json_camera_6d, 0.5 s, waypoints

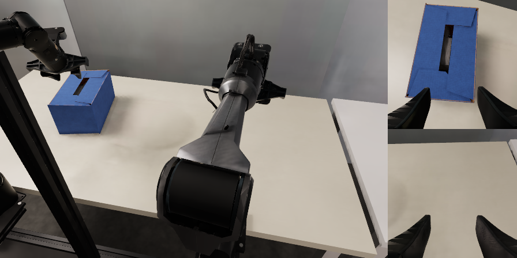R 136 -84 667, 20 12 97, 96 18 -22, 54. L -385 -165 814, -4 28 96, 99 -10 7, 57. Camera 630, 1 -77 -64
{"right": {"position": [0.136, -0.084, 0.667], "rotation": [0.206, -0.976, 0.076, 0.957, 0.185, -0.223], "gripper": 0.054}, "left": {"position": [-0.385, -0.165, 0.814], "rotation": [-0.118, -0.956, 0.270, 0.992, -0.103, 0.069], "gripper": 0.057}}

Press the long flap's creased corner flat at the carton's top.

{"right": {"position": [0.136, -0.084, 0.667], "rotation": [0.203, -0.976, 0.075, 0.958, 0.182, -0.222], "gripper": 0.055}, "left": {"position": [-0.385, -0.174, 0.789], "rotation": [-0.115, -0.956, 0.272, 0.993, -0.101, 0.063], "gripper": 0.059}}
